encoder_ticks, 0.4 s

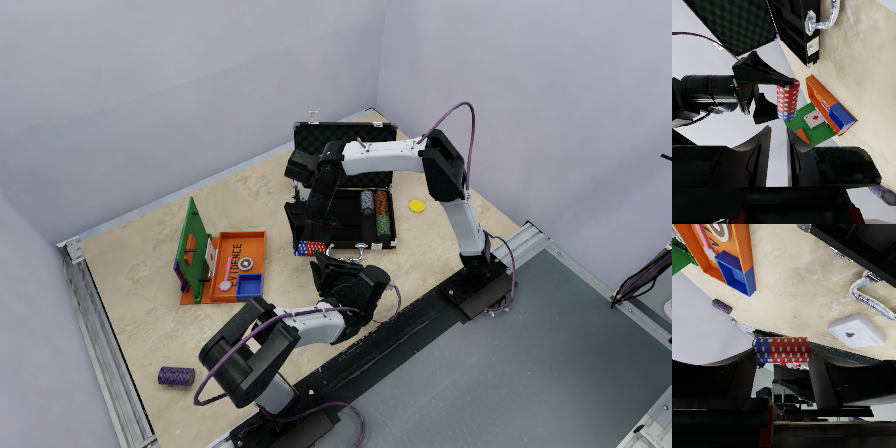R joints 38 118 99 -58 -28 58, 273 40 133, -13 50 -86, -32 -84 -44, 72. L joints -81 79 30 15 -59 85, 209 54 164, 91 -27 -30, -14 50 -86, 22. Camera -248 336 980, 50 -36 -78, -58 -82 1
2481,3391,3178,1391,1727,2702,72,1128,2952,2388,2213,1375,3013,22

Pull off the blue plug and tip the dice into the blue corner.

2485,3372,3159,1406,1695,2739,56,1121,2977,2385,2211,1356,3018,22
